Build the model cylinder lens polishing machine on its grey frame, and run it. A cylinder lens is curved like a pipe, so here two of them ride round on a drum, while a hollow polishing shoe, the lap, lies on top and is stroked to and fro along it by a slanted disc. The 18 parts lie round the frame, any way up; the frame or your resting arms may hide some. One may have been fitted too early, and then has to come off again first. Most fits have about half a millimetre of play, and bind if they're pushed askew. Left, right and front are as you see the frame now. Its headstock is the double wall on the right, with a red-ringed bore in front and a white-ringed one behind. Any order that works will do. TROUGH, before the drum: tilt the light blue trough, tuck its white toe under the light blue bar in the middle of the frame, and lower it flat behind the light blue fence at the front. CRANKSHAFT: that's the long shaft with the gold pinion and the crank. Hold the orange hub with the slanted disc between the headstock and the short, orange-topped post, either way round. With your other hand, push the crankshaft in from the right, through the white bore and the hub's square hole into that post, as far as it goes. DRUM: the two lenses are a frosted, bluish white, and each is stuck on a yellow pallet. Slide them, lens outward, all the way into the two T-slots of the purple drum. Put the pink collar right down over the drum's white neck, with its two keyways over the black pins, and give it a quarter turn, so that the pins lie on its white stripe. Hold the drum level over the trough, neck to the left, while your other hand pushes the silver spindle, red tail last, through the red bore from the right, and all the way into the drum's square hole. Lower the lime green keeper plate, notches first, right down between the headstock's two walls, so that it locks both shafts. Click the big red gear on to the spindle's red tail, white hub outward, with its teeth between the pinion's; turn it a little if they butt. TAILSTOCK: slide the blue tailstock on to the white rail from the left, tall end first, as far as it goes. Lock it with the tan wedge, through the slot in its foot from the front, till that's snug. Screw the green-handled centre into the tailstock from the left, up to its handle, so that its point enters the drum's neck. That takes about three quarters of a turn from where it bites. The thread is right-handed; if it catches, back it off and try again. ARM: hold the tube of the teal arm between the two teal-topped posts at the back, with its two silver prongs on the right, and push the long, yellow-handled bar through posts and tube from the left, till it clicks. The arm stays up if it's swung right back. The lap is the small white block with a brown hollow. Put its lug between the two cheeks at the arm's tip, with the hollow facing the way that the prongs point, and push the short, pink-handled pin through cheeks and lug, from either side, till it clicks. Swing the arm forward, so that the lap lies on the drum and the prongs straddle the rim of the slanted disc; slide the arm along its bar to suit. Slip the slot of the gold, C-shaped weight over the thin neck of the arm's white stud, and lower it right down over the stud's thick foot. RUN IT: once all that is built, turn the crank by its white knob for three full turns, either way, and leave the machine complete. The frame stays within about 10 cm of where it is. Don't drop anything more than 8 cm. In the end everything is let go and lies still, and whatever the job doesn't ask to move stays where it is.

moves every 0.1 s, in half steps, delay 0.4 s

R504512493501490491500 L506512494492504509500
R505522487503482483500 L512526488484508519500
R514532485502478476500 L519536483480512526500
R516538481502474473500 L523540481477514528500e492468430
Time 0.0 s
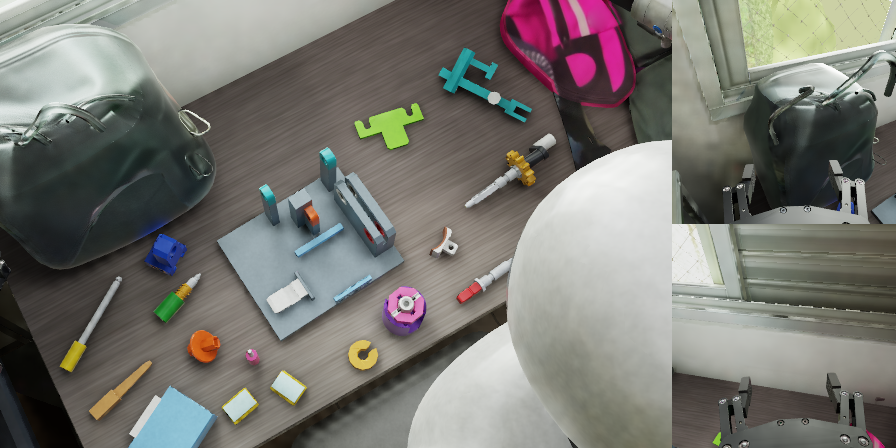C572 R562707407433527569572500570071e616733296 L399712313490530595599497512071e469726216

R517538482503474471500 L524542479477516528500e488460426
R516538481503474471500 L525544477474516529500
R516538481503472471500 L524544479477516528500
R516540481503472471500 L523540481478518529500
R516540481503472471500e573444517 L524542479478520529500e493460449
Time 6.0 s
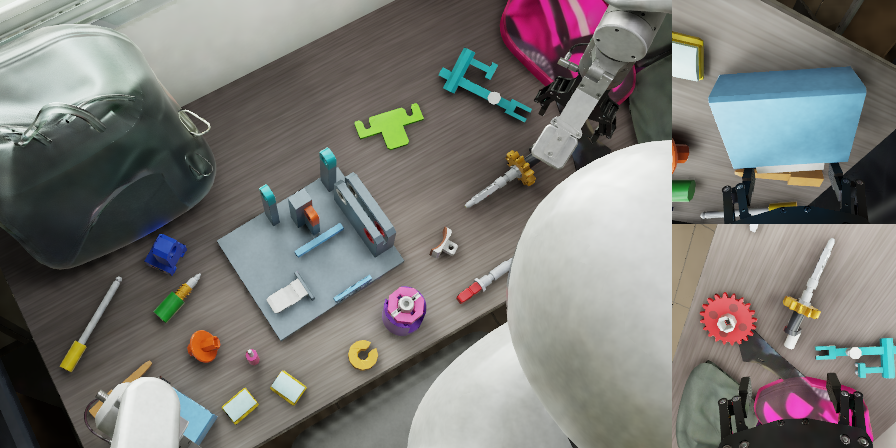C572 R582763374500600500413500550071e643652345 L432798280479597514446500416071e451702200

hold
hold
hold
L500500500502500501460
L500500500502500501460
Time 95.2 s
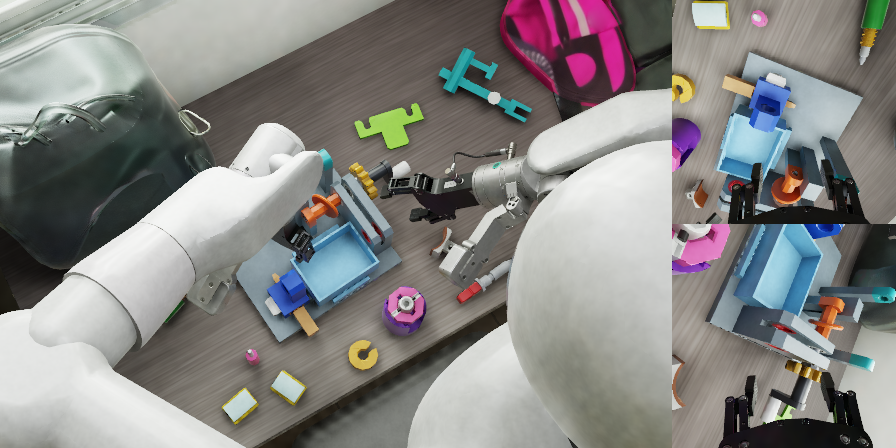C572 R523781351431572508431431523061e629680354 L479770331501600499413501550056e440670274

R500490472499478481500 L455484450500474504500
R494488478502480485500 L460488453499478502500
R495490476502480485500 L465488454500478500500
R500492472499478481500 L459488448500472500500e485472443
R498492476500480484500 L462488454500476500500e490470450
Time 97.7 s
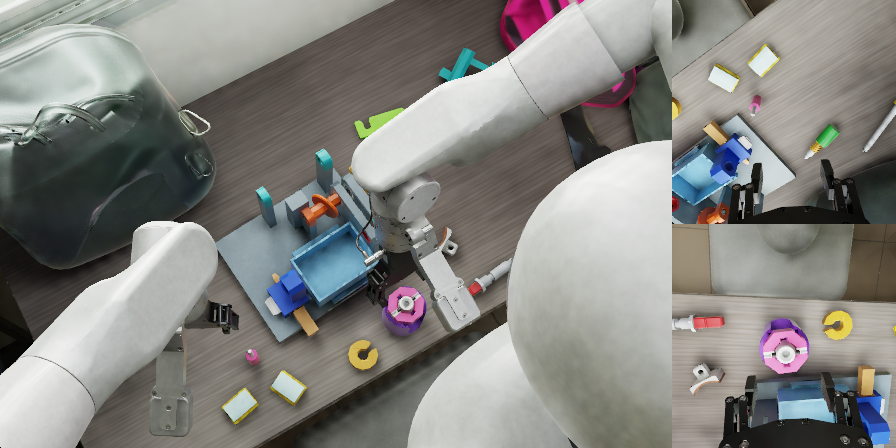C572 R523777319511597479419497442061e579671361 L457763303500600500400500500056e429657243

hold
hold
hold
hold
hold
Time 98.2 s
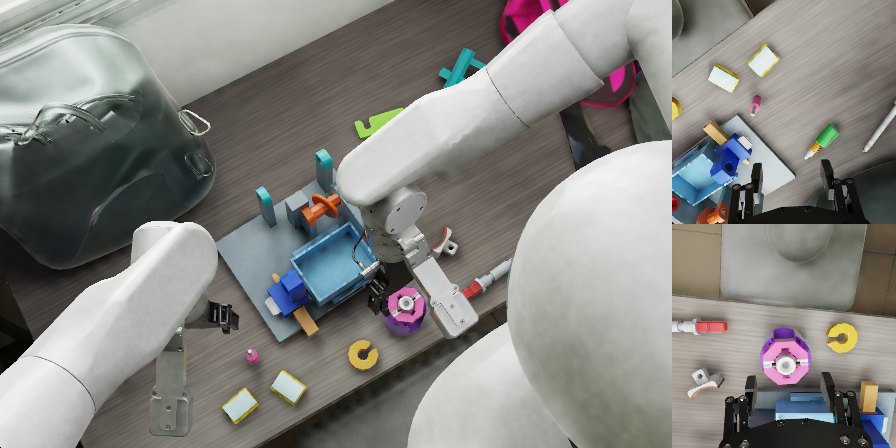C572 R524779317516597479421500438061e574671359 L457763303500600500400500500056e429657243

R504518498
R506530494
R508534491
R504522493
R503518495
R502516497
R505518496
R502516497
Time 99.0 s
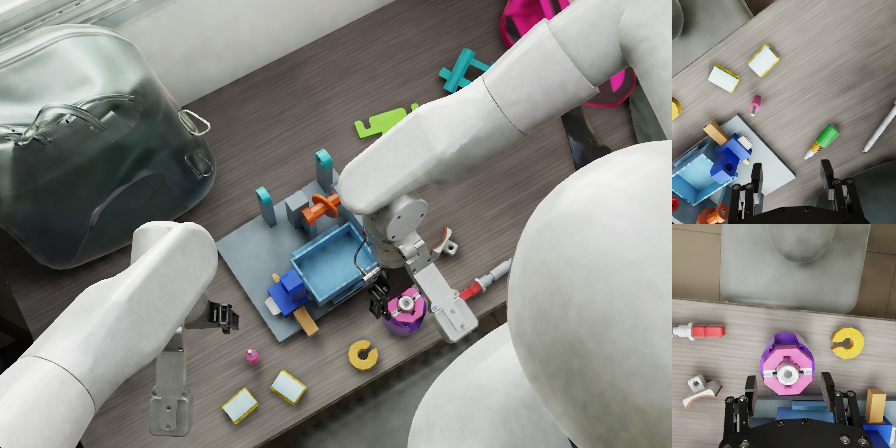C572 R525784316516597479421500438061e573673359 L457763303500600500400500500056e429657243

R502516497
R502514497
R504514498
R502508497
R501504498
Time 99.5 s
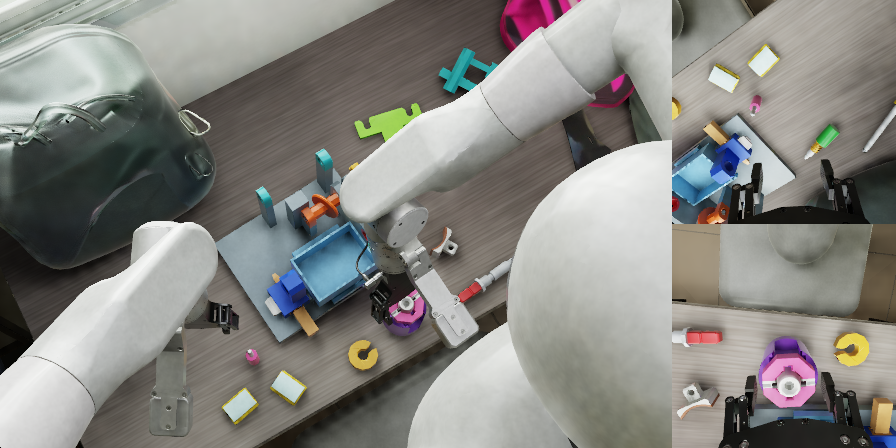C572 R525788316516597479421500438061e573676358 L457763303500600500400500500056e429657243

hold
hold
R500502500500498500460
R500502500500498500460
R501502498500500500460
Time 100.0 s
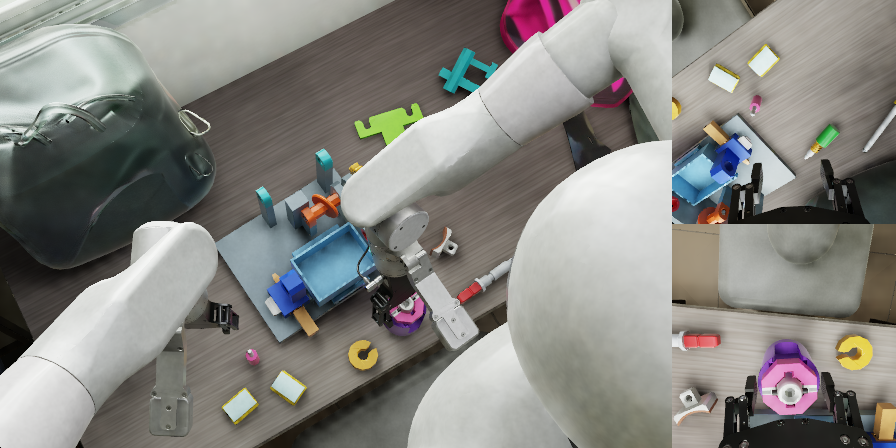C572 R526789315516597479421500438061e572677358 L457763303500600500400500500056e429657243

R501502498500500500460
R500500500500500500460
R500500500500500500460
hold
hold
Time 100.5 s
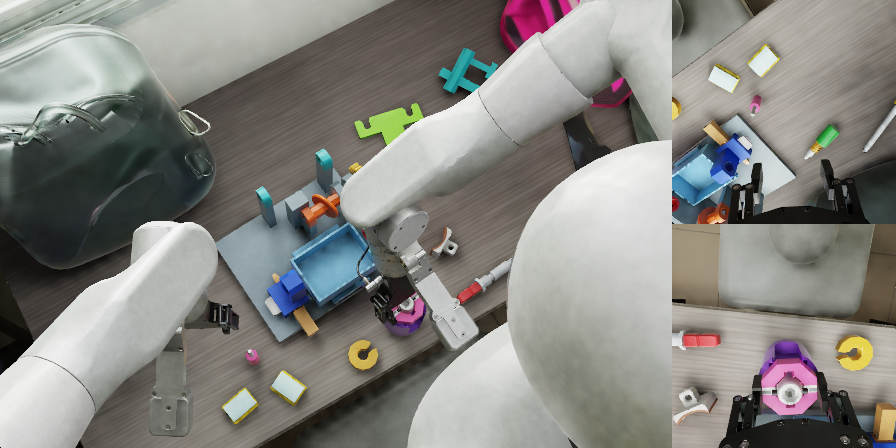C572 R526789315516597480421500438049e573677358 L457763303500600500400500500056e429657243

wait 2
R501496498500516500490
R501492498500530500490
R500492500499536502490
R498494499499536502490
R498496499500538500490
R499498497497538501490
R499498497497536501490
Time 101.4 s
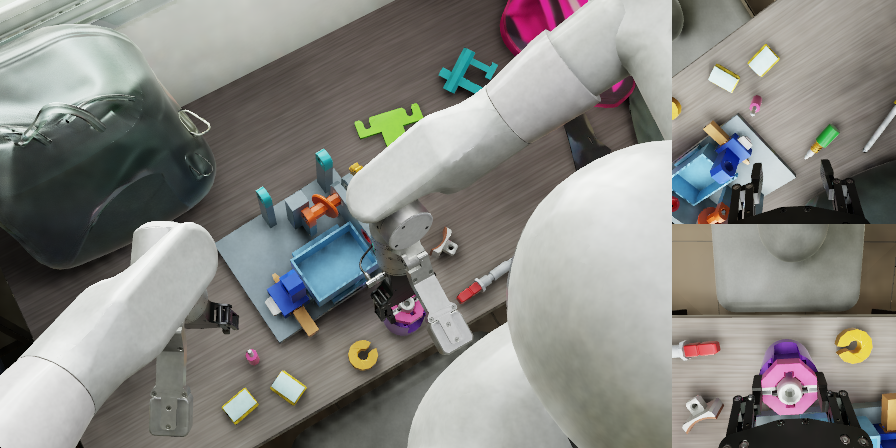C572 R526789315512597478412500452049e576677359 L457763303500600500400500500056e429657243

R501498498500536500490
R499496497499536502490
R499496497497536501490e541520501
R501498498497538501490
R501498494497538501490
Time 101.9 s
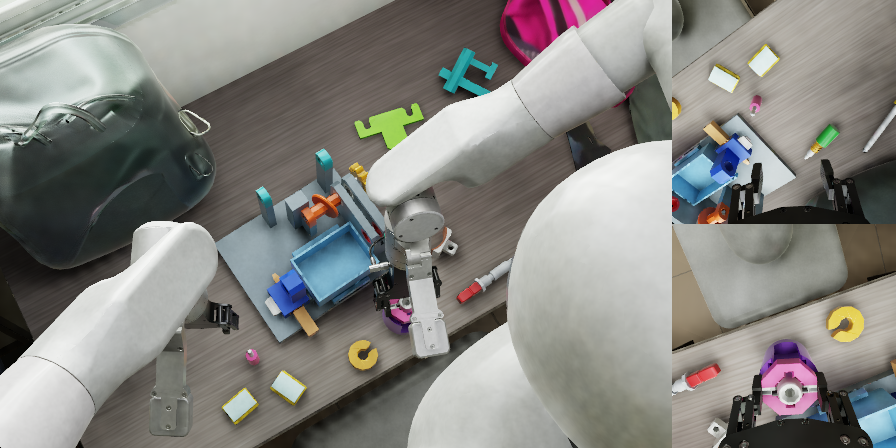C572 R525789316504597475401500484049e584679360 L457763303500600500400500500056e429657243

R500498496500536500490
R499496497500536500490
R500496496497536501490
R499498497497536501490
R499498497499538502490
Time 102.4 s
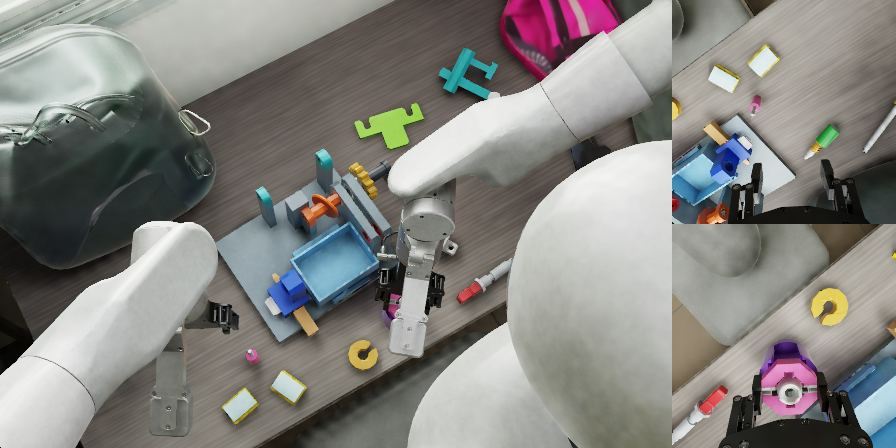C572 R525789316495597475402500518049e592684360 L457763303500600500400500500056e429657243

R500498496499538502490
R503498495497536501490
R500498496497536501490
R500504496497536501490
R501508494497536501490
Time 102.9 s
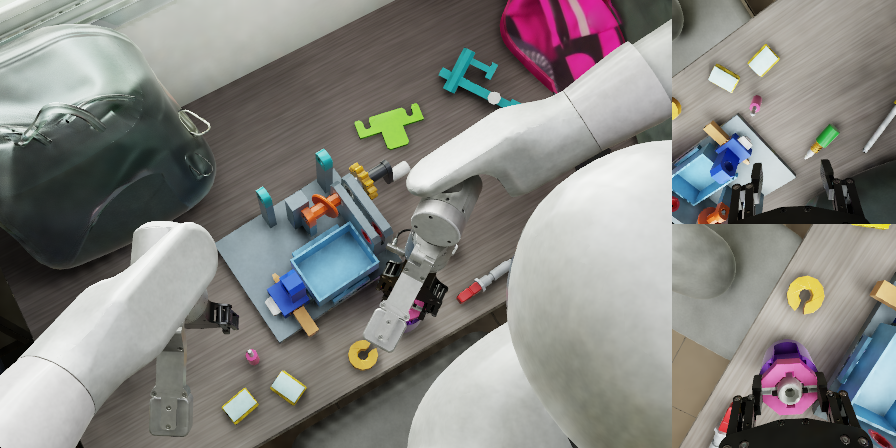C572 R525789316487597479413499549049e600689359 L457763303500600500400500500056e429657243

R501506494498522499490
R501502494498506499490
R500502496
R500502496
R500502496
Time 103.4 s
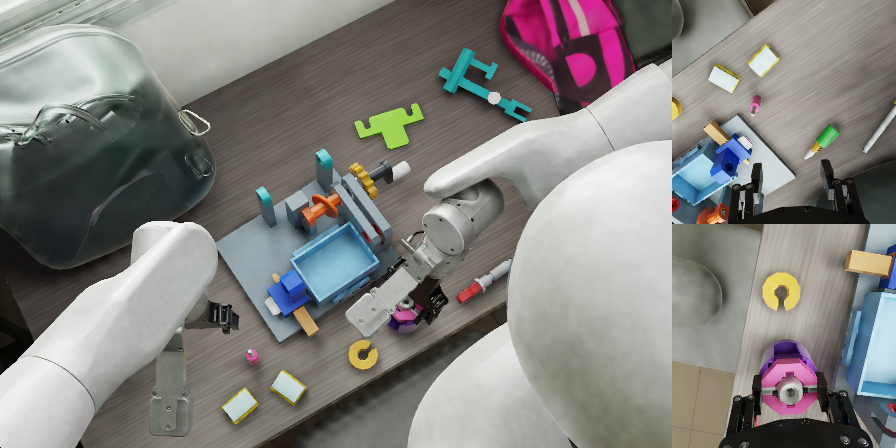C572 R525789316481597483431499572049e606694356 L457763303500600500400500500056e429657243

R500502496
R500502496
R500502496
R500502496
R500502496
R500502496
R500502496
R500502496
R501502498500484500490
R503504499500470500490
R504504500499462497490
R506502501499462497490
R507502504502462497490
R507504504502462497490
R505504507501464498490
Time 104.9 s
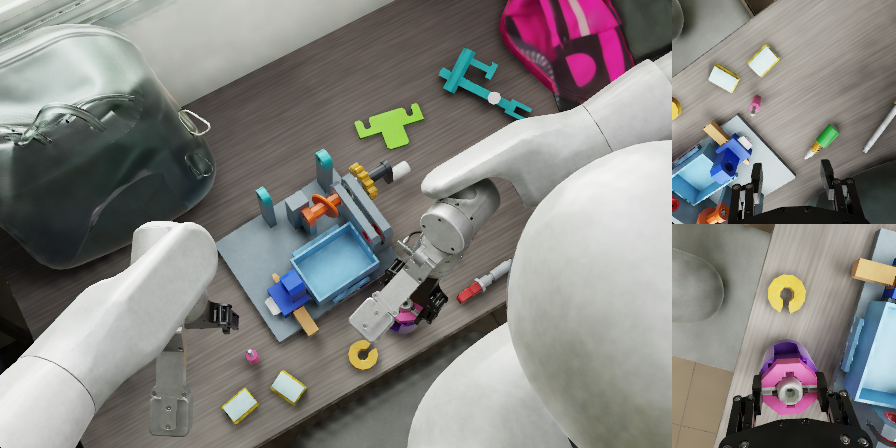C572 R524789316483596479419499559049e603692357 L457763303500600500400500500056e429657243

R504504509501464498490
R502502513504464498490
R501502514504464500490
R496502514504462500490
R496502511503462499490
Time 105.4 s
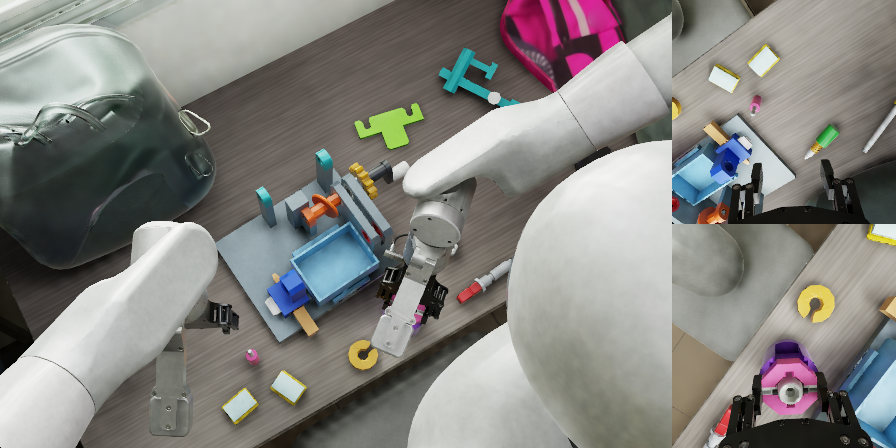C572 R526789314492596474404500529049e595686360 L457763303500600500400500500056e429657243

R497502510502462501490e473494498
R499502506502464501490e476496498
R500502504501464498490
R500502504501462498490
R502502504501462498490
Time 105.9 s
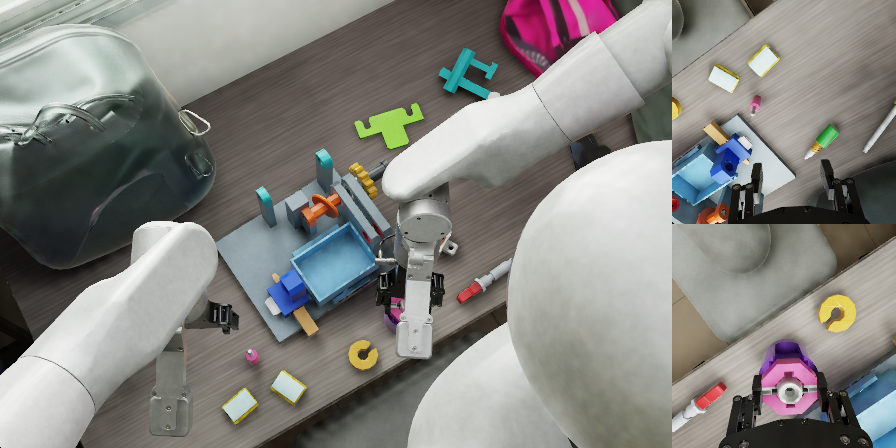C572 R526789315501597474400500494049e587682360 L457763303500600500400500500056e429657243

R503502502501462498490
R503502502501462498490
R503502502501462498490
R503502502501462498490
R503502502501462498490
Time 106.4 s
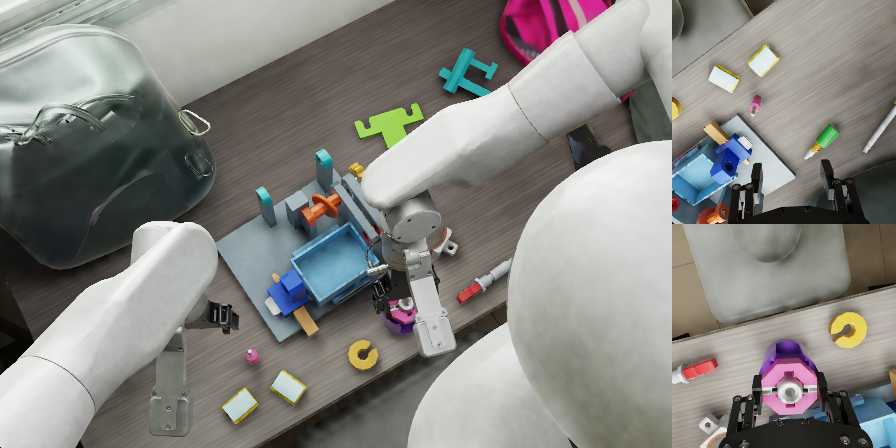C572 R525789316510597476409500459049e579680359 L457763303500600500400500500056e429657243

R503502502501462498490
R503502502501462498490
R503502502501476498490
R503502502500492500490
R503502502
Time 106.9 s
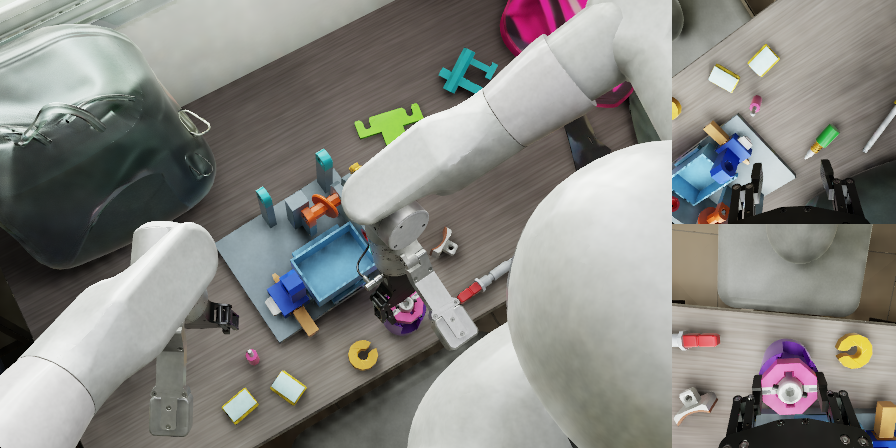C572 R525789316517597480425500434049e574679358 L457763303500600500400500500056e429657243

R503502502
R503502502
R503502502
R503502502
R503502502
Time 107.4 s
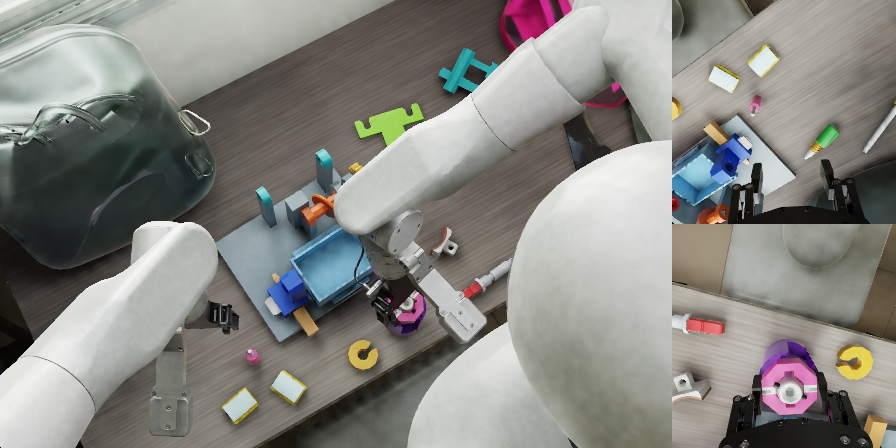C572 R525789316519597482432500427049e571678357 L457763303500600500400500500056e429657243

R503502502
R503502502
R503502502
R503502502
R503502502
R502502501500500500514
R500502500500500500514
R500502500500500500512
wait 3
R500500500500516500500
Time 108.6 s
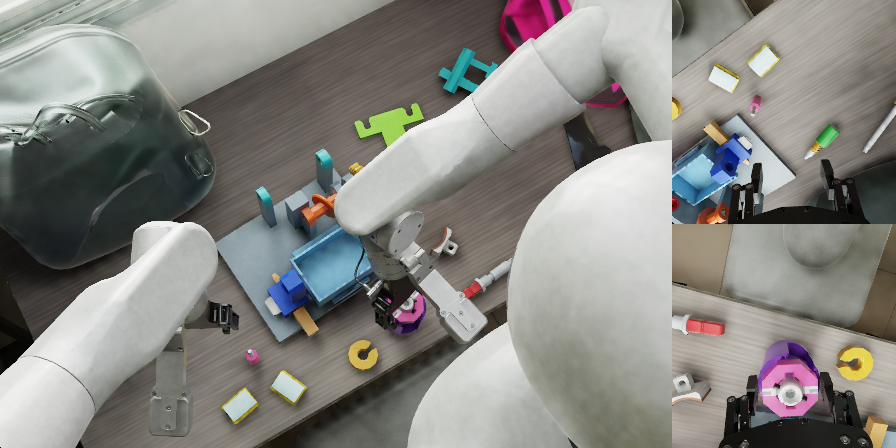C572 R526790316519596482432500427061e571678357 L457763303500600500400500500056e429657243

R500500500500532500500
R501498498500536500500
R501498498500536500500
R501498498500538500500
R503498499500538500500
R502498497499538502500
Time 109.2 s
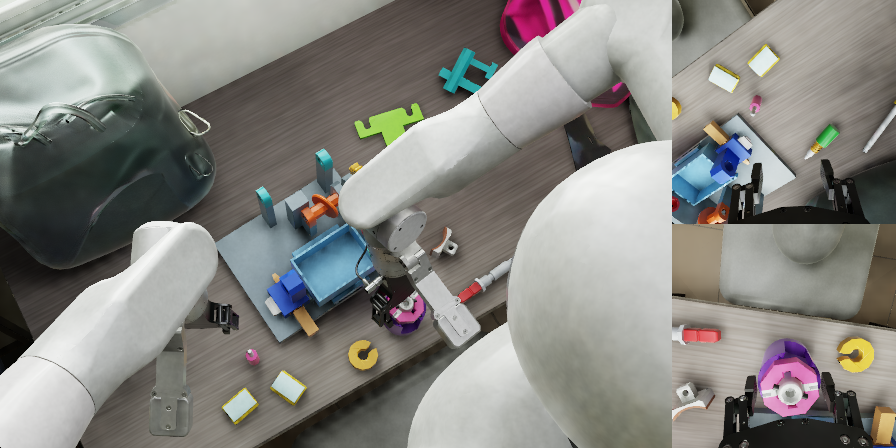C572 R525790316515597480420500440061e574679358 L457763303500600500400500500056e429657243

R502498497497538501500
R502498497497536501500
R499498497499536502500
R499498497500538500500
R501498498498538499500
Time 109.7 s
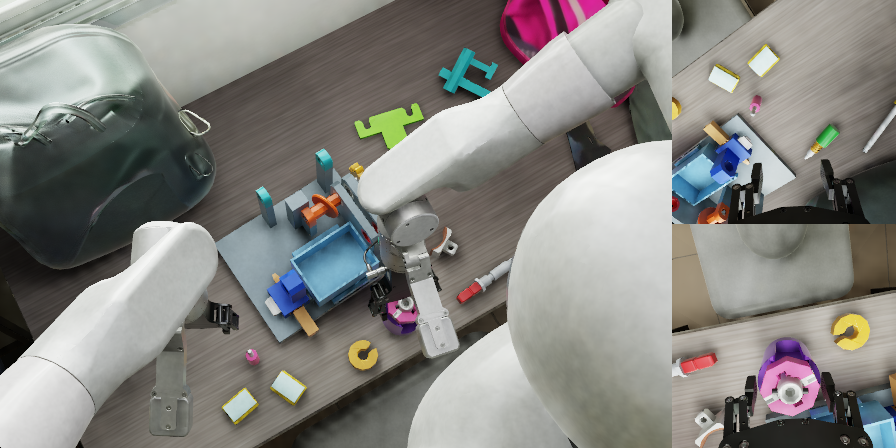C572 R525790316508597476405500470061e581681360 L457763303500600500400500500056e429657243

R502498497497538501500
R502498497499538502500
R502498497499536502500
R500498496499536502500
R502498497498538499500
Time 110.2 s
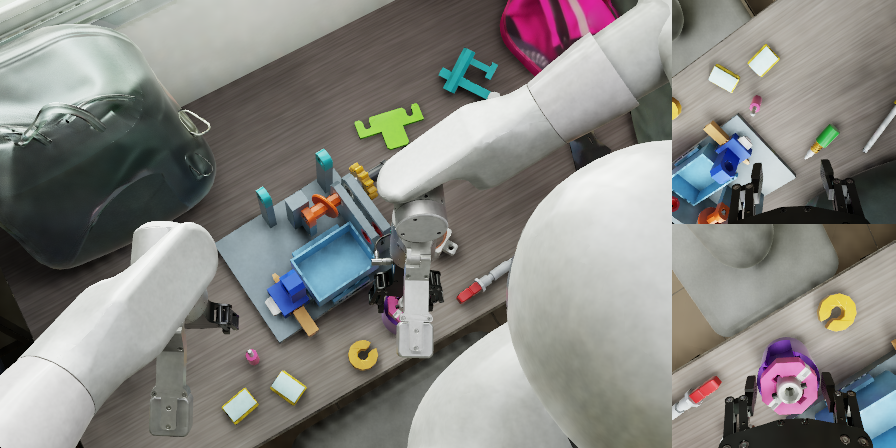C572 R525790316499597475400500504061e589683360 L457763303500600500400500500056e429657243

R502498497498538499500e538530490
R500498496499538502500e539532488
R502500492497538501500
R504500493497536501500
R500500496499536502500
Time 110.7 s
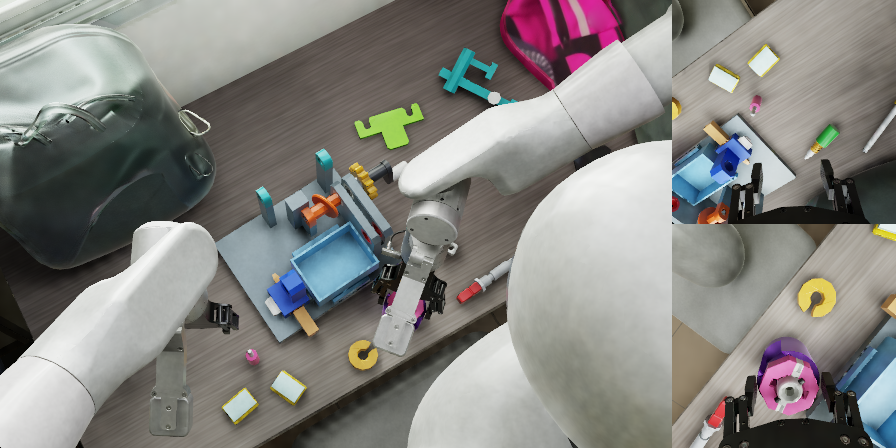C572 R525790317490597478407499537061e597688359 L457763303500600500400500500056e429657243

R503500495497538501500
R501498494497538501500
R503500495498538499500
R502500492497536501500
R502500492497536501500
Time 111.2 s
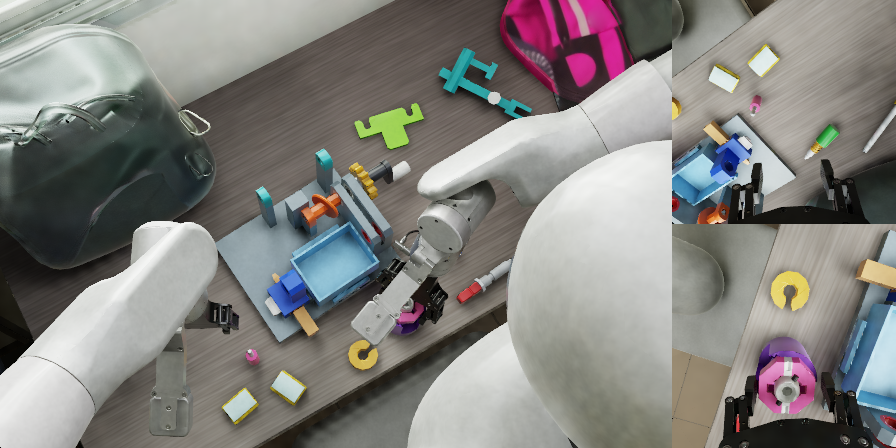C572 R525790317482597482425498566061e605695355 L457763303500600500400500500056e429657243

R505500491497538501500
R503500490497538501500
R503502490497538501500
R502502489497538501500
R501500491497538501500
